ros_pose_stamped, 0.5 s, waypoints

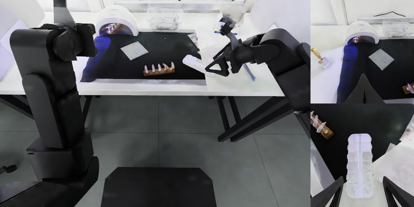R 595 -180 35, 37 56 -74, 81 -58 -3, 66. L 570 210 153, 89 -5 -46, -5 -100 1, 0. Base. Camera 219 24 390, 50 0 -86, 1 -100 1
right_pose: {position: {x: 0.5948, y: -0.1804, z: 0.0347}, orientation: {x: -0.833, y: -0.420, z: -0.314, w: 0.178}}
right_gripper: {position: 0.0663}
left_pose: {position: {x: 0.5701, y: 0.2098, z: 0.1526}, orientation: {x: 0.854, y: -0.020, z: 0.519, w: 0.016}}
left_gripper: {position: 0.0000}
base: {forward: 0.0000, left: 0.0000, turn_left: 0.000}

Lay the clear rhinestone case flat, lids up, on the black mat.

right_pose: {position: {x: 0.5927, y: -0.1724, z: 0.0484}, orientation: {x: -0.821, y: -0.433, z: -0.328, w: 0.176}}
right_gripper: {position: 0.0678}
left_pose: {position: {x: 0.5702, y: 0.2100, z: 0.1528}, orientation: {x: 0.854, y: -0.020, z: 0.519, w: 0.016}}
base: {forward: -0.0001, left: 0.0000, turn_left: 0.000}
